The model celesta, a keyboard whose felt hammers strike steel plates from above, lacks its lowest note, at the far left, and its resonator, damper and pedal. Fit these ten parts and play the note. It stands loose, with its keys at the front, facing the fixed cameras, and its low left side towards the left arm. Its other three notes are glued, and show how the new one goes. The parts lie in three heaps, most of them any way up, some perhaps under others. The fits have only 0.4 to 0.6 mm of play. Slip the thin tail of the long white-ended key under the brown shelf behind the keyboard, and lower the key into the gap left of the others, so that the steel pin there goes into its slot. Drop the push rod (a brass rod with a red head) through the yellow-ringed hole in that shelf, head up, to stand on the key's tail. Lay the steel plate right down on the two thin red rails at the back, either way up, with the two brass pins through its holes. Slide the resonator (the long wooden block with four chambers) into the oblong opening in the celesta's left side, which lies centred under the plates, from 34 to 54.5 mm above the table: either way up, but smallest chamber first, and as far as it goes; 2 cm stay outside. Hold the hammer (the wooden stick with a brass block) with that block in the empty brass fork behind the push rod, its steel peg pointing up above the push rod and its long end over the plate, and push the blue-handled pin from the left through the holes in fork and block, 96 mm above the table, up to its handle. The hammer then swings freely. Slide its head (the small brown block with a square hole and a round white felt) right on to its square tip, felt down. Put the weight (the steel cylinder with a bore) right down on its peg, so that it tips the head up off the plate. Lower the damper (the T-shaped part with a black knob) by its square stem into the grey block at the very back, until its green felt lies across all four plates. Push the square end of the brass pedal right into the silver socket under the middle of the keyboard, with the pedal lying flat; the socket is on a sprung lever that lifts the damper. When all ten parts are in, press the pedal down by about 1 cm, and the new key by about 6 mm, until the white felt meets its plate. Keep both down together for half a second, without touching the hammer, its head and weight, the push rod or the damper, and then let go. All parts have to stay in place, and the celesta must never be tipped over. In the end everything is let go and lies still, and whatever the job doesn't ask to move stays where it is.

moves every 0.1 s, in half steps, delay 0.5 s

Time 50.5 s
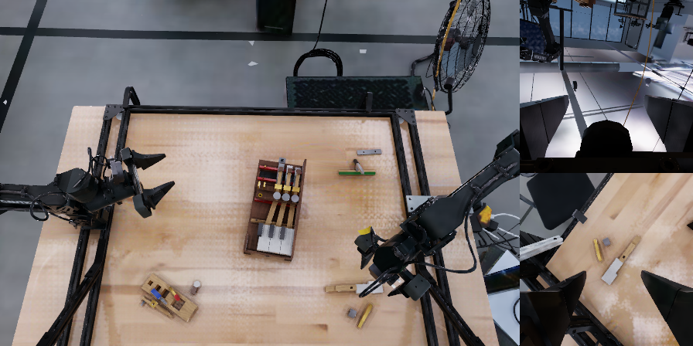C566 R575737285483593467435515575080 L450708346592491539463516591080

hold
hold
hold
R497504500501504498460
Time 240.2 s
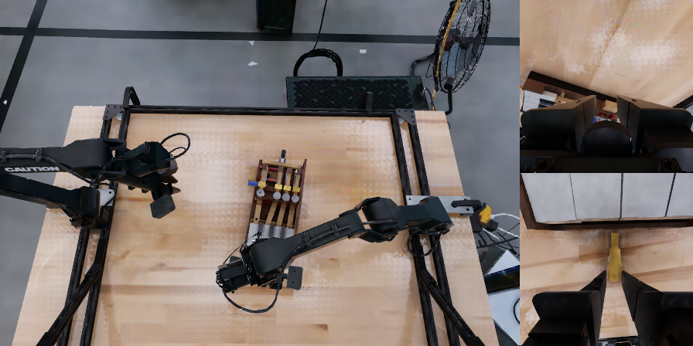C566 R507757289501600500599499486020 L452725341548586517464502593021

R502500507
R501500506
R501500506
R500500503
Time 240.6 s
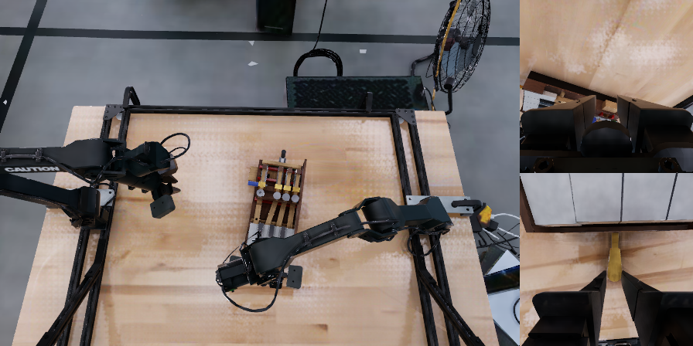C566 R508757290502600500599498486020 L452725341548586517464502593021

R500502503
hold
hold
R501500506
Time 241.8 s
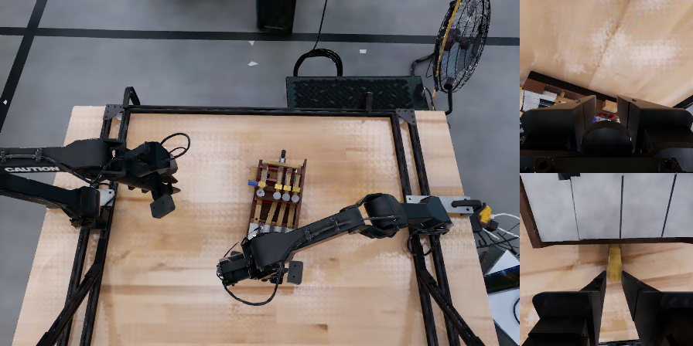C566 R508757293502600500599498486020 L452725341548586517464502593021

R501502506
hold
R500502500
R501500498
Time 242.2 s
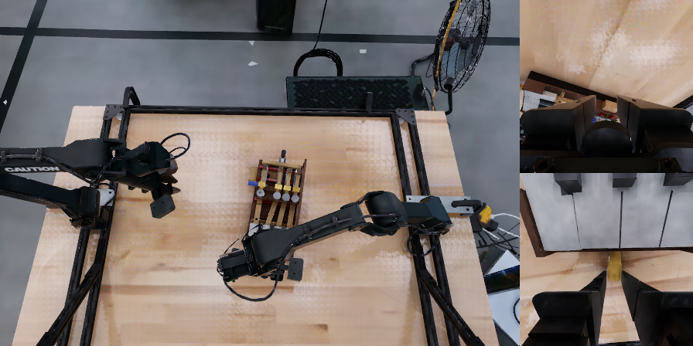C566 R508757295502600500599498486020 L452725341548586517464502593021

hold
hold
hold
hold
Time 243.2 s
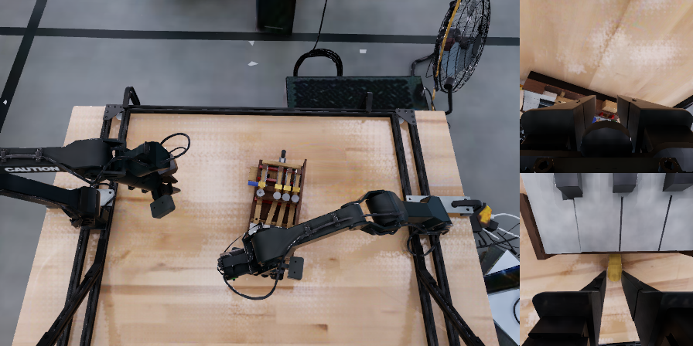C566 R508757295502600500599498486020 L452725341548586517464502593021

hold
hold
hold
hold
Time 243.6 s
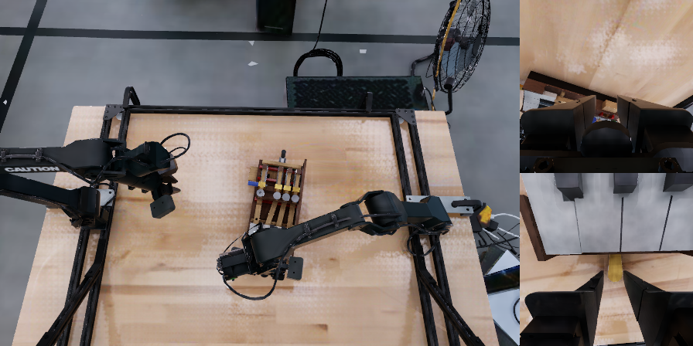C566 R508757295502600501599498485027 L452725341548586517464502593021

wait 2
R502496501
R499490502
R502480501
R502472501500500503500
R500472500
R500476500499500504500
R502482501
R502488501
R500494500
hold
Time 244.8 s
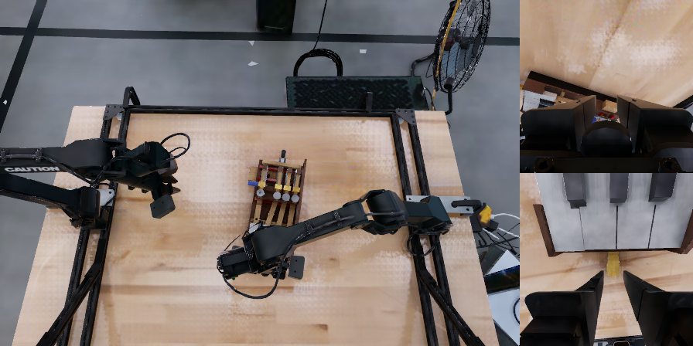C566 R508753295501600500599499485027 L452725341548586517464502593021

hold
hold
R500500500503494500473 L509502494500504500480
R502500501507488498473 L516504489500506500480
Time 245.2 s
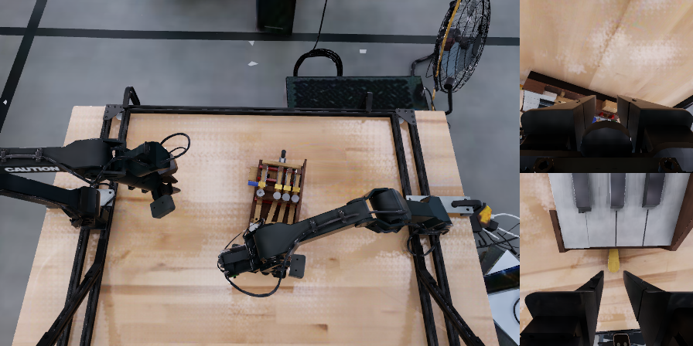C566 R508750295500600500599500485027 L452725341548586517464502593021

R500498500514472498485 L535510477500514503491
R500498503521460496500 L551514466500520503500
R499496502529444495500 L574518453500528503500
R500494503535432494500 L586522443500532503500
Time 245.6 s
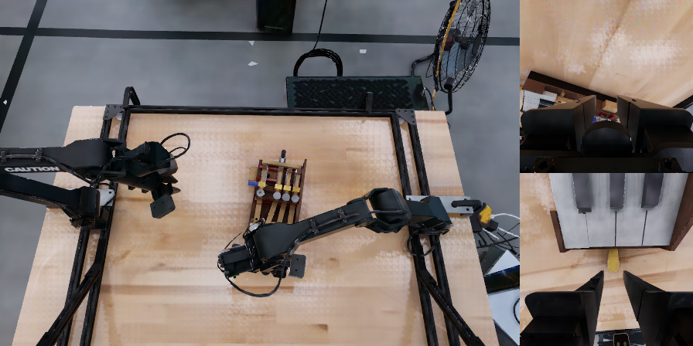C566 R508750295500600500599500486016 L452725341548586516464502593010

R500492503538426493500 L595522434502536504500
R499494504539426492500 L597524433501538506500
R498492503539426492500 L597524436501538506500
R496492502538426493500 L597524436501536506500
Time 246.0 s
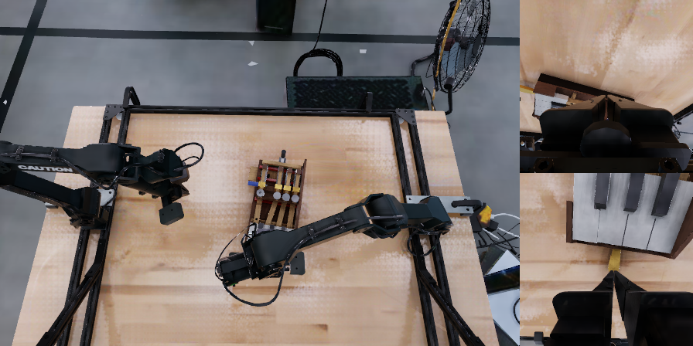C566 R508750295501599513599498512000 L462728335547587511476501597000

R497494500538424493500 L594524436502536504500
R499494502539424492500 L591524436500536503500
R497492500539424492500 L566528457500524503500
R496492502538426493500 L541530473499514502500
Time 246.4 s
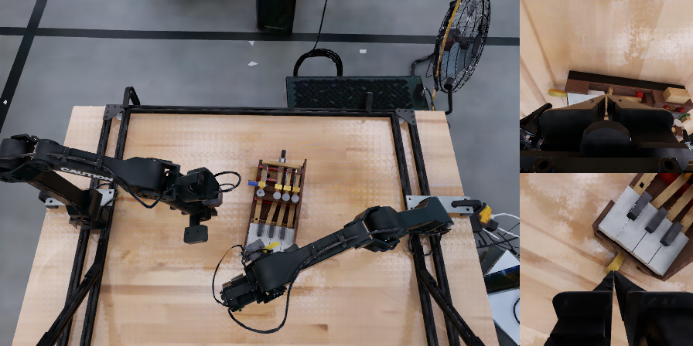C566 R508749296494594534583485553000 L478733324546589500499500600000

R496494502538428493500 L517528491
R497494500538430493500 L508524496
R498506499526450495500 L500516500
R498514499516470499500 L500512500
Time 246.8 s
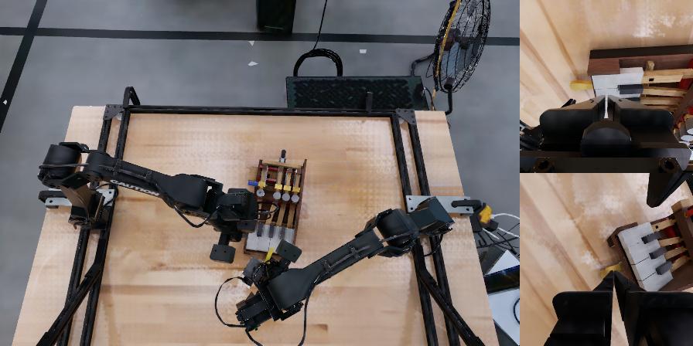C566 R508747296474582551538461584000 L498739311541591489525500597000

R499522502506488499500 L500504500
R500522500
R500516500
R500514500
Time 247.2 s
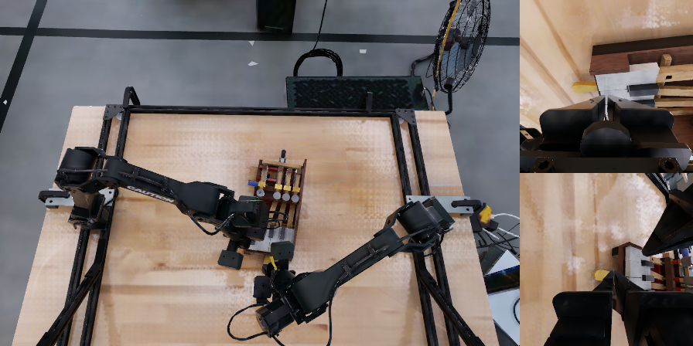C566 R507747296453572551496441580000 L500744310541591488526500596000

R500506500
hold
hold
hold
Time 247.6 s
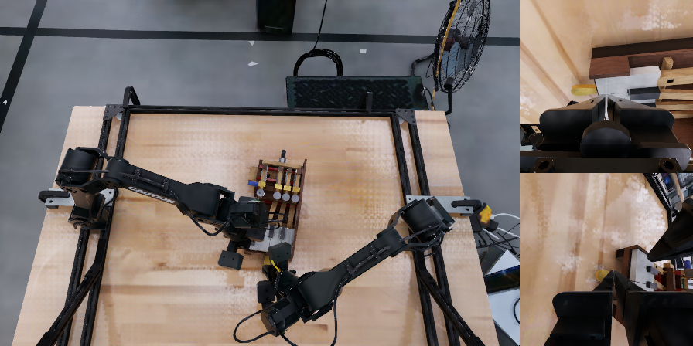C566 R508751296451571550492439579000 L500745310541591488526500596000

hold
R498504499 L500506500
R498508499 L500510500
R498510499500500503500 L498512499502502501500
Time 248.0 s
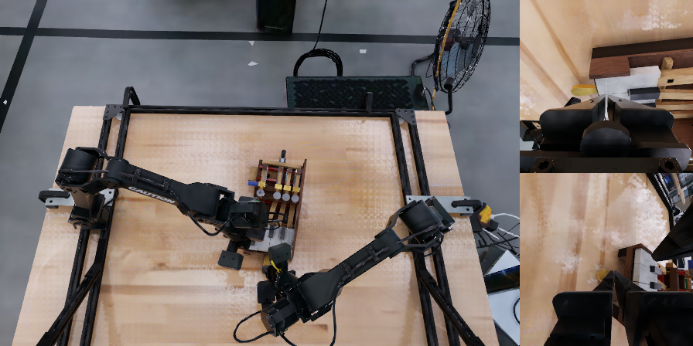C566 R508752296451571550492439579000 L500745310541591488526500596000

R500510500 L500512500
R499508502 L501508498
R499506502 L500506500
R498508499 L499506502
R500508500 L500508500
R500508500 L500506500
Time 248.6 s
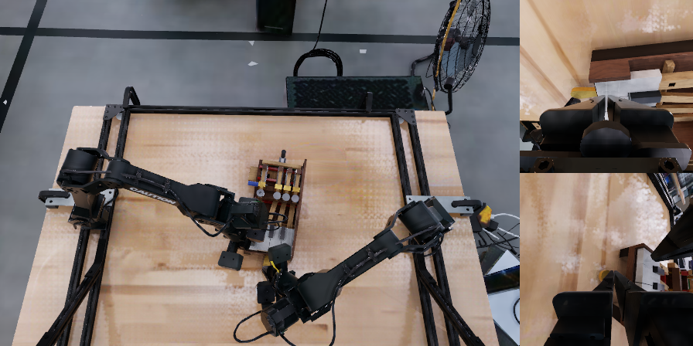C566 R507753296450571550493439579000 L500747310540591488527500596000

R500506500 L500506500
R500508500 L500506500
R500510500 L500508500
R500510500 L500506500
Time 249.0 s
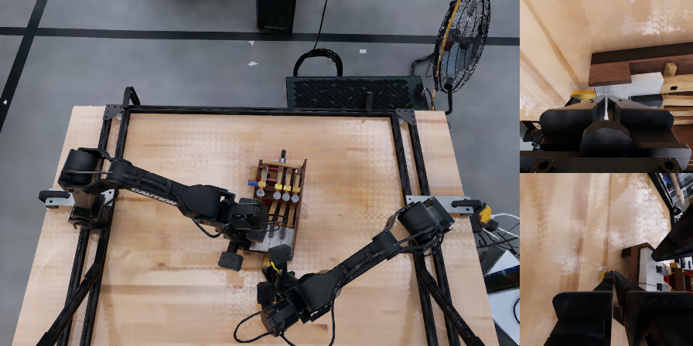C566 R507755296450571550493439579000 L500748310540591488527500596000

R500510500 L500508500
R500510500 L500508500
R500508500 L500506500
R500504500
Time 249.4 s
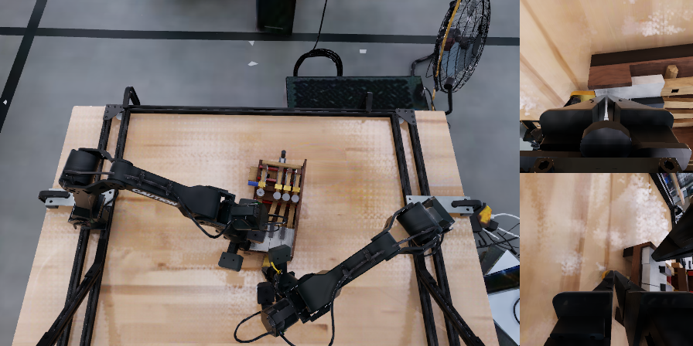C566 R507756296450570550493439579000 L500749310540591488527500596000

hold
hold
hold
hold
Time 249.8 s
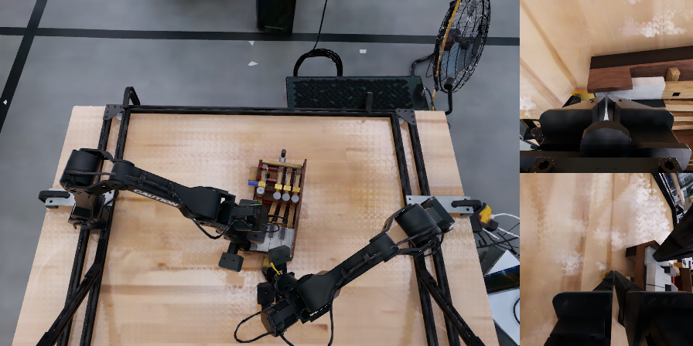C566 R507757296450570550493439579000 L500750310540591488527500596000

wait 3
R500500500 L498500499
R500498500 L498498499
R502494501 L499494502
R502492501 L500490500
R502486501 L500480500
R500482500 L500470500
R500474500 L496450499
R500468500 L492432501
R505448496 L485424503
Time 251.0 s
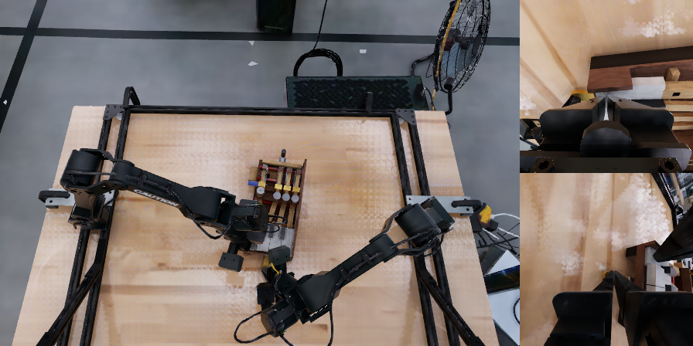C566 R507757296450571550493439579000 L500749310540591489527500596000

R513436490 L480426507
R519430482 L481438505
R523434477 L485448503
R521446479 L490466503
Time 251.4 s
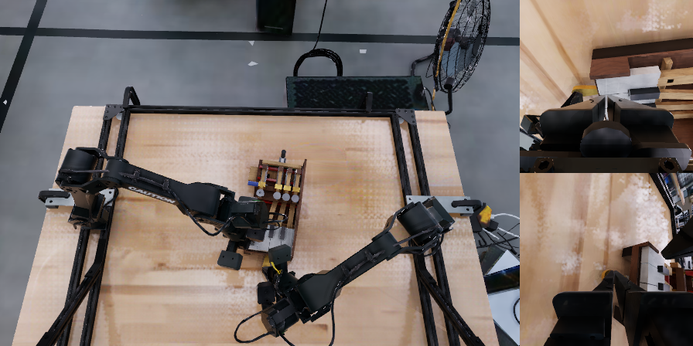C566 R508753296450571550492439579000 L499741310540591488527500596000

R518454483 L493478502
R511470488 L497488500
R508478493 L500492500
R504488498
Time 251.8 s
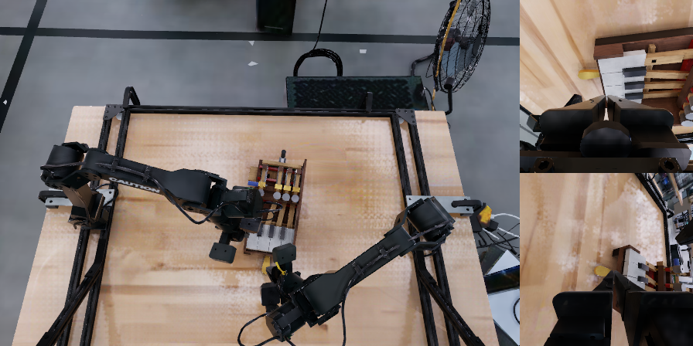C566 R511741293450571550492439579000 L495728311540591489527500596000

R500492500
R499494502
R499494502
R499496502
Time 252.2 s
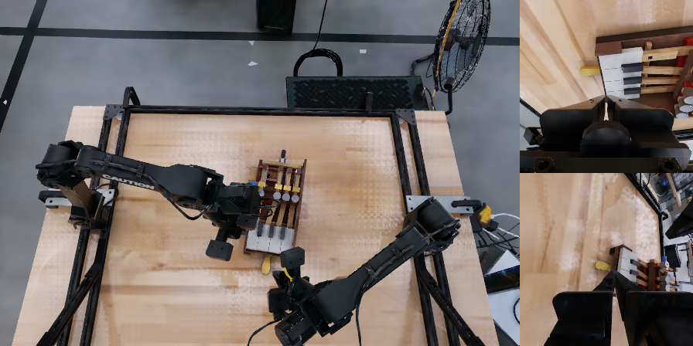C566 R514736290450571550492439579000 L495726311540591489527500596000

R500494500
R499496502
hold
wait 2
R500498500500500500540 L498500499500500500540
